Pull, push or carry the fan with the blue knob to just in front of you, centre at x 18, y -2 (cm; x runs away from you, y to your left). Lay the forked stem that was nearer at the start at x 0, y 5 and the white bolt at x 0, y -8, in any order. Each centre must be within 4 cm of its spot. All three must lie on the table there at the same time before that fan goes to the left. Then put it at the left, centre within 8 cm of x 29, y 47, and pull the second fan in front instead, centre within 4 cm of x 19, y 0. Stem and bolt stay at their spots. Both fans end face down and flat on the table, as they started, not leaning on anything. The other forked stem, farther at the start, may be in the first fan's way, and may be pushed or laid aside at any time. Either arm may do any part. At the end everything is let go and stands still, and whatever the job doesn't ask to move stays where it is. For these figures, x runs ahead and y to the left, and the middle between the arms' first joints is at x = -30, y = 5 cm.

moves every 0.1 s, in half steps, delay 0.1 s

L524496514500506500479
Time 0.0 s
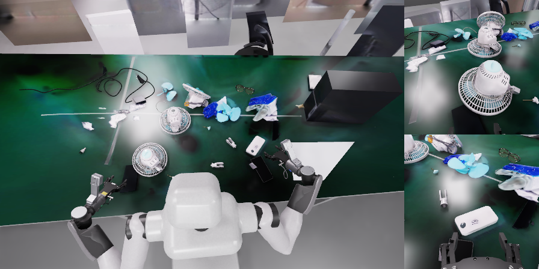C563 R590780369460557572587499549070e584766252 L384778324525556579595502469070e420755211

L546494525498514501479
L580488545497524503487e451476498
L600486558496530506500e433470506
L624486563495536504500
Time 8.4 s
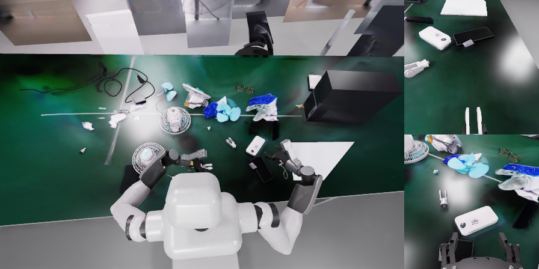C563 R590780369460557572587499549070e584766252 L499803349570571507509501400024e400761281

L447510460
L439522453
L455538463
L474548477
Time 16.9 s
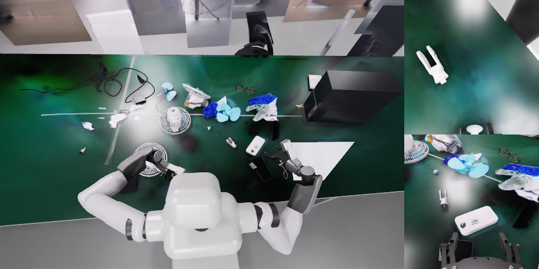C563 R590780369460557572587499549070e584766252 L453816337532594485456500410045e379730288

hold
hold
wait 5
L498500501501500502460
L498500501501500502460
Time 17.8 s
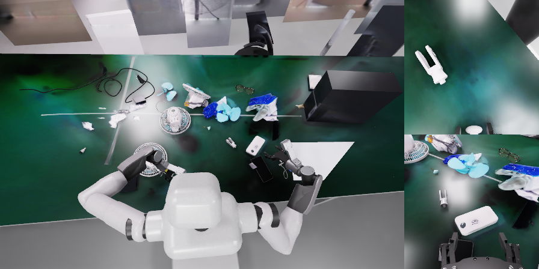C563 R590780369460557572587499549070e584766252 L452817337531594485457500410033e379731288

L502498499500500500467
L502498499500500500472
L502498499500500500472
L502498499499500498472
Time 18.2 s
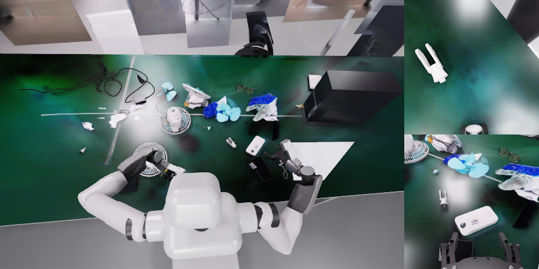C563 R590780369460557572587499549070e584766252 L452817337531594485457500410028e379731288

L506476499
L512454501
L515432504
L515426504
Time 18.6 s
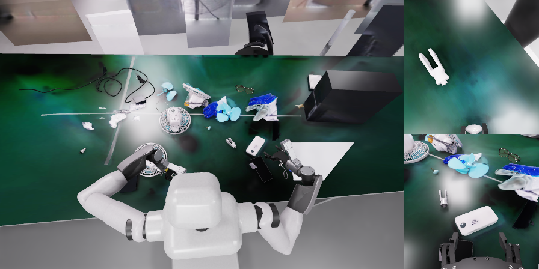C563 R590780369460557572587499549070e584766252 L453812336531594484457499410028e379729288

L511452504e493472508
L505480502e496480506
L499496498
L501496497
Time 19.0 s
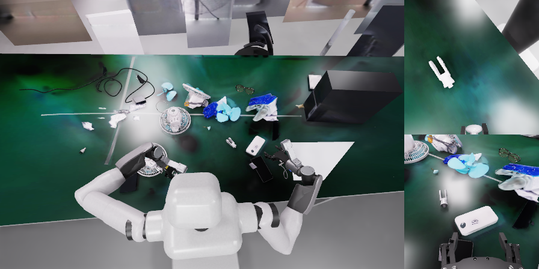C563 R590780369460557572587499549070e584766252 L455805337531594485457500410028e378726290

L501496497
L502496499
L504496498
L504496498
L504496498
L504496498
L503496497
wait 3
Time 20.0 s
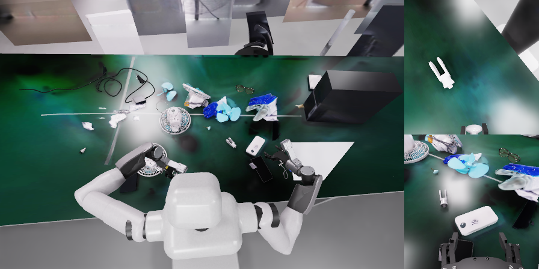C563 R590780369460557572587499549070e584766252 L455804337531594485457500410028e379726291

L525496502
L550494504
L589492504502504499490
L612490505e553510575
L626490507e567508586
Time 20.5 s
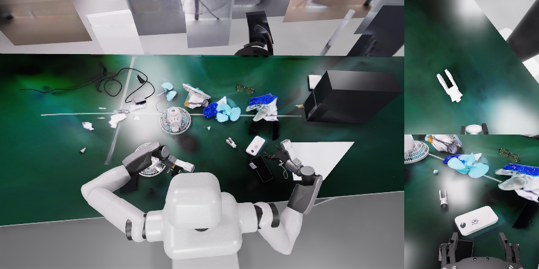C563 R590780369460557572587499549070e584766252 L470803338531594485457500409028e386729299

L627492509
L629496508500504500490
L630498507
L629502508
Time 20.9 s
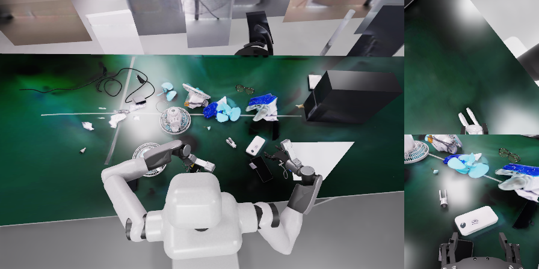C563 R590780369460557572587499549070e584766252 L496802339531594485456500410028e402731314

L627506509500504500490e608500559
L613520507e602498546
L596530510
L563544505
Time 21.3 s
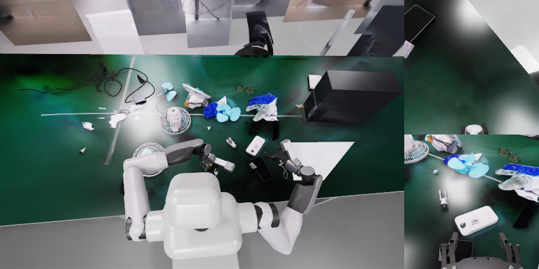C563 R590780369460557572587499549070e584766252 L518805341531594485455500411028e420734323

L539554500
L515554500
L504548498
L500528500
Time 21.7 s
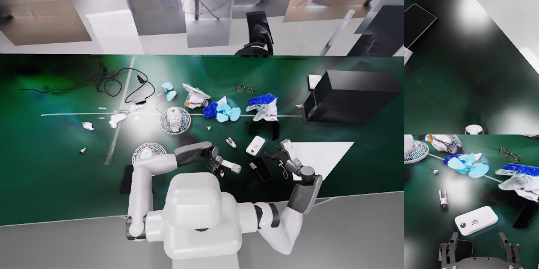C563 R590780369460557572587499549070e584766252 L524815341531594484455500411028e428737323

L498512501
hold
hold
hold
hold
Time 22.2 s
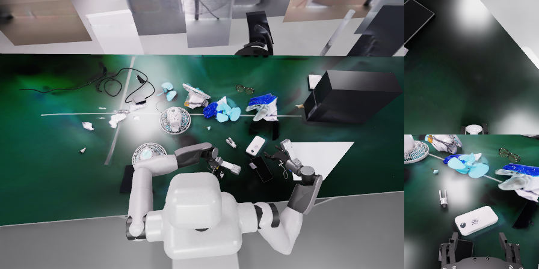C563 R590780369460557572587499549070e584766252 L523816341531594484455499411028e428738323

hold
hold
hold
hold
L502498499500500500540
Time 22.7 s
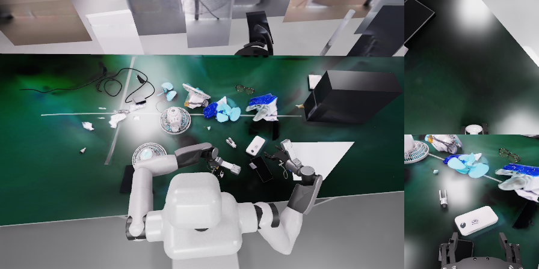C563 R590780369460557572587499549070e584766252 L523816341530594484455500411028e428739323

L502500499500500500540
L500500500500500500536
L500500500500500500517
hold
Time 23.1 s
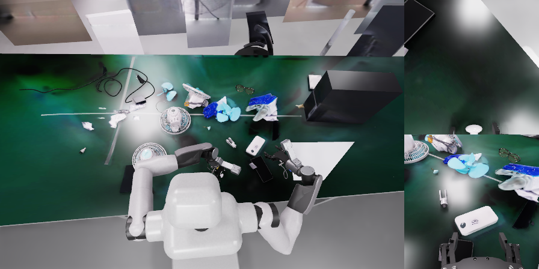C563 R590780369460557572587499549070e584766252 L523816341530594484455500411069e428738323

hold
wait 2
L496474502
L494448505
L483436512505492496500
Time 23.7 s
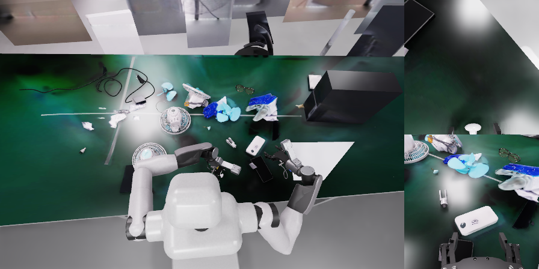C563 R590780369460557572587499549070e584766252 L523812341530594485454500411069e426738322

L472440515507482492500
L454454519512468488500
L443462523517458484500
L436474518516452482500
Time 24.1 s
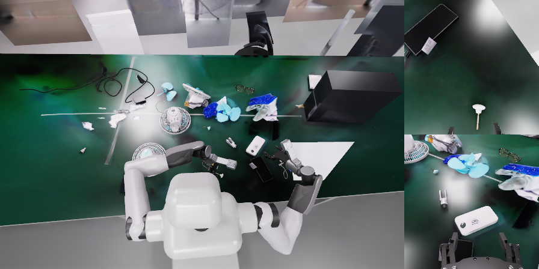C563 R590780369460557572587499549070e584766252 L516803347537593499471511405069e416737319

L435478516516452482500
L434482514516452482500
L435484516516450482500
L436486513516450482500
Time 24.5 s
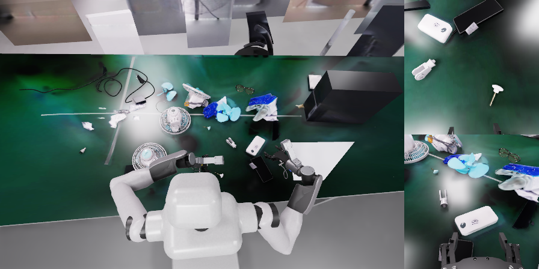C563 R590780369460557572587499549070e584766252 L503798353543586528508527404069e401747302

L435486512516450482500
L434488505516452482500
L435490503513452481500
L435494501515450480500
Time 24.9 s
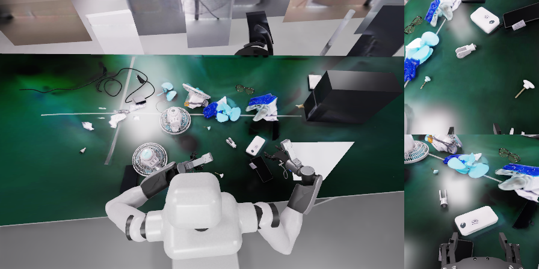C563 R590780369460557572587499549070e584766252 L487794359536572559549538422069e398760277

L435494501516450482500
L436494494516450482500
L435492496518450481500
L435496492518450481500
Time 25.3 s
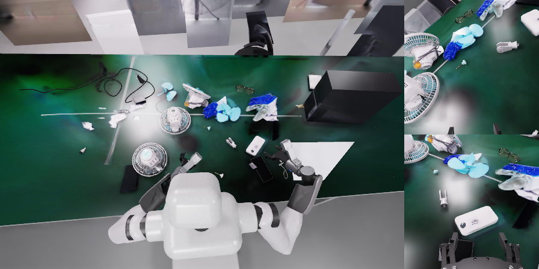C563 R590780369460557572587499549070e584766252 L473791361519558579578540452069e405767254

L432496491518450481500
L433498486516450482500
L431500487516450482500
L432502485518450481500
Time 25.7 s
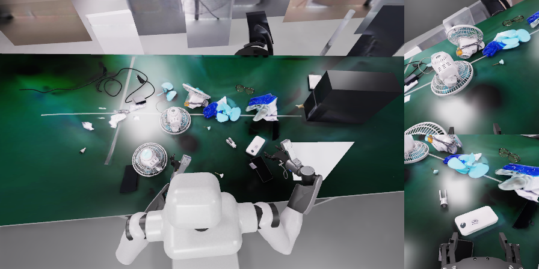C563 R590780369460557572587499549070e584766252 L460788360498546589593535485069e415769238

L429502484519450483500
L430504481517450484500
L430502481517450484500
L431500478519450483500
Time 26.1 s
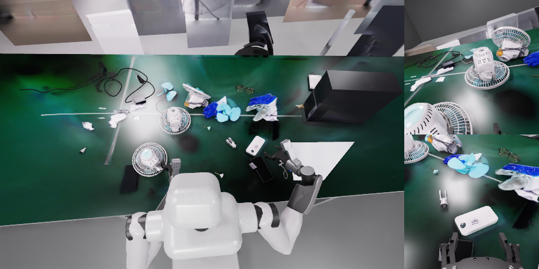C563 R590780369460557572587499549070e584766252 L443787357466533588594520529069e430769228

L428500477519450483500
L433500477517452484500
L436500480518454486500
L452500486515466489500e521510521
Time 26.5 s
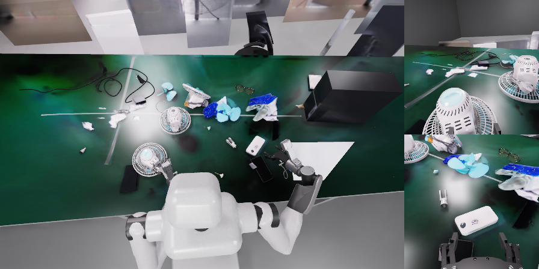C563 R590780369460557572587499549070e584766252 L431786352443528578581506558069e440770227

L465498491509476491500e505510522
L484498498505488496500
hold
hold
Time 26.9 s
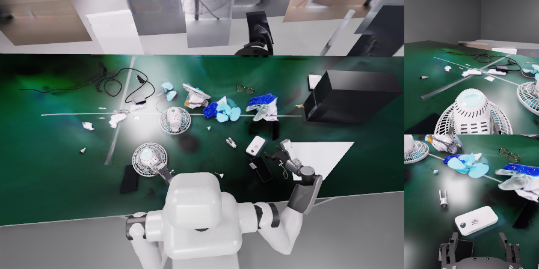C563 R590780369460557572587499549070e584766252 L425786350433526570572499569069e444771230

hold
hold
hold
hold
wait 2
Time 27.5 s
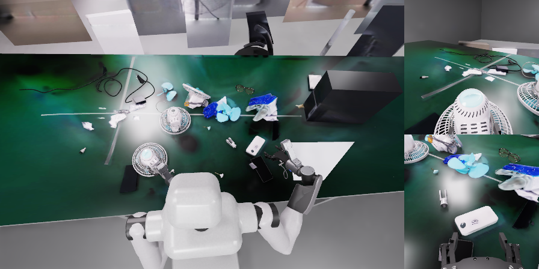C563 R590780369460557572587499549070e584766252 L425786351433526570572499570069e444771230

L494514507
L489526514501500497500
L484534518
L482534519
L485530515e475508518
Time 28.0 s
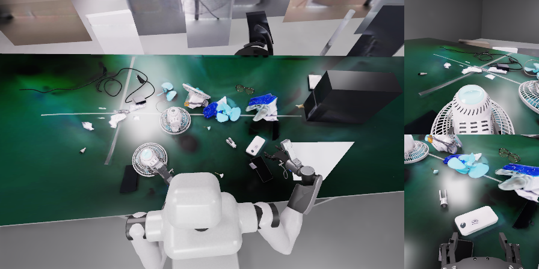C563 R590780369460557572587499549070e584766252 L422792354433527570572497570069e443772233

L488524512e474506516
L495510509
L500502504
hold
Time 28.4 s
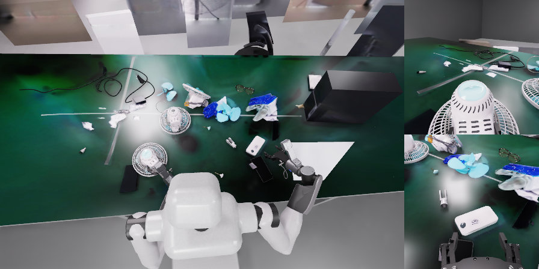C563 R590780369460557572587499549070e584766252 L420795355433526569571497570069e440773235

hold
hold
L500500500500502500480
L500500500500502500480
L502500499500500500483
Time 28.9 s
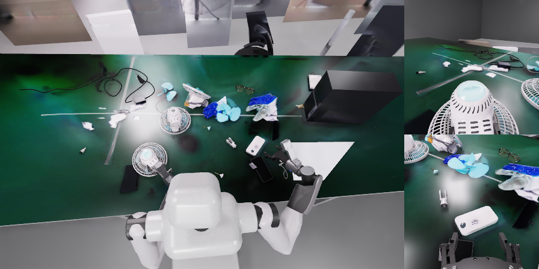C563 R590780369460557572587499549070e584766252 L420795355433526570572497569067e440773235

L502500499500500500483
L500500500500500500483
L499498503495500494490
L496494506489500490490
L494488511482500484490
L494484516478500479490
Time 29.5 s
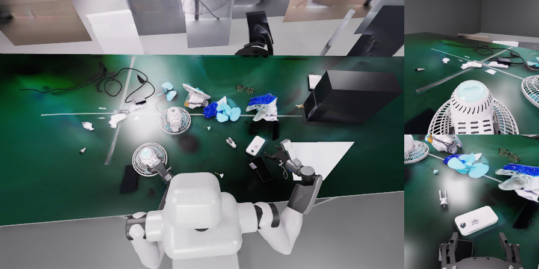C563 R590780369460557572587499549070e584766252 L420795357436536567572499569067e442773237

L497466517479498479490
L497448519482498480490e530514557
L497442519488498483490e529512559
L492438521492498488490
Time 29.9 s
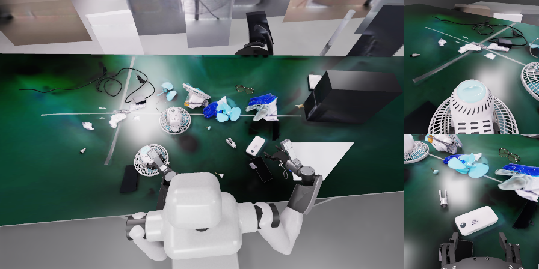C563 R590780369460557572587499549070e584766252 L420789359443556560572500569067e447775244

L495464513497498493490
L494478507
L496490500
L496490500
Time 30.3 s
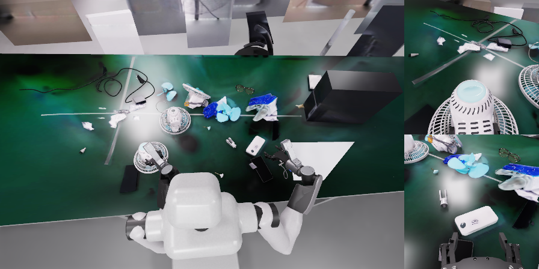C563 R590780369460557572587499549070e584766252 L420786361445560558572500569067e450776249

L496490500
L496490500
L496490500
L496490500
L498494501
L498496501
L498496501
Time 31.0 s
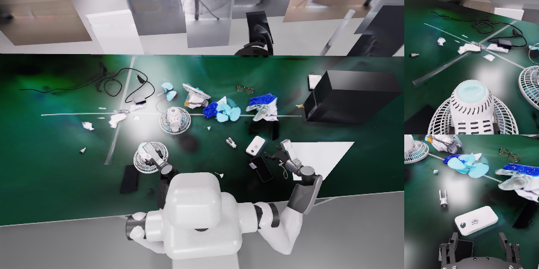C563 R590780369460557572587499549070e584766252 L420785361444559558572499570067e450776249

L498496501
L497496499
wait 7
L514504502500506500490
L527508506500510500490
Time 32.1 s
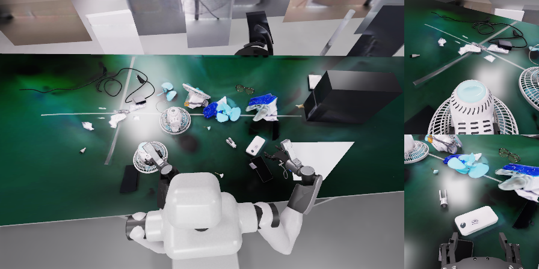C563 R590780369460557572587499549070e584766252 L420785361444559559572499569067e450776249

L544516511497518499490
L554522513495522498490
L565520513495526498490
L571514512497528497490
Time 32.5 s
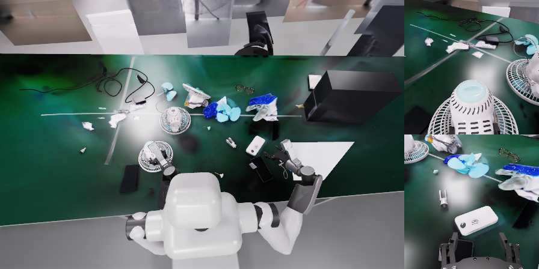C563 R590780369460557572587499549070e584766252 L429787363453560565581500558067e448776248

L583508513499532498490
L590504515499536498490e465502500
L594504515499538498490e462502508
L592500520502538499490
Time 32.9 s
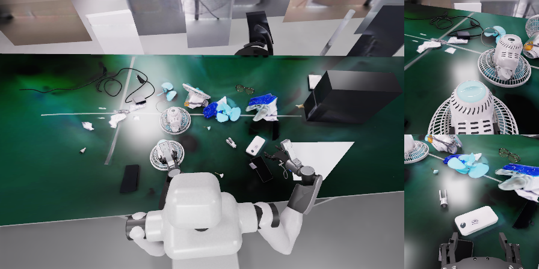C563 R590780369460557572587499549070e584766252 L446789366470561573593500538067e442776247

L592498520502538499490
L592502520500538500490
L592502520497536499490
L593502522499536498490
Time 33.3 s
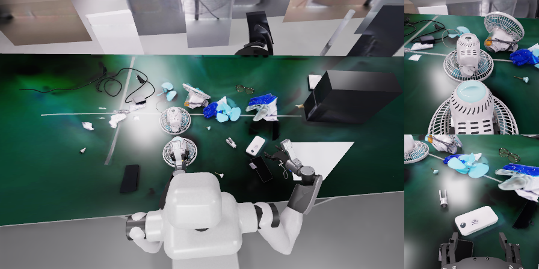C563 R590780369460557572587499549070e584766252 L464789369490561579599500512067e436777252

L592500525501536497490e463500554
L589502524500538500490e460498562
L583500524501536502490
L580500523500532500490
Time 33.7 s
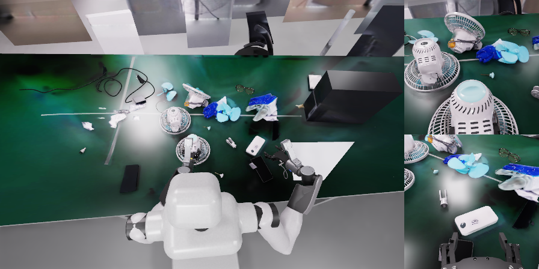C563 R590780369460557572587499549070e584766252 L482789374511560579599500486067e431776262

L567502518500528500490
L558504516502524499490
L541516508505516498490
L532524503511512495490e456488513
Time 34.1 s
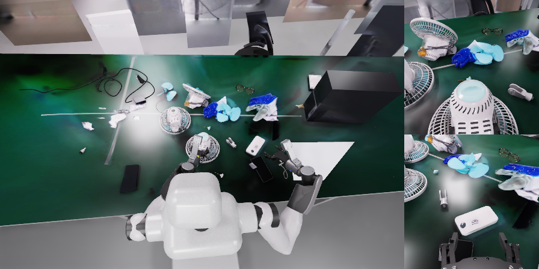C563 R590780369460557572587499549070e584766252 L494789377525558577595499470067e427775269

L515528495514508498490e451488498
L505524491516506497490
L501518488514502496490
L497516488510502498490
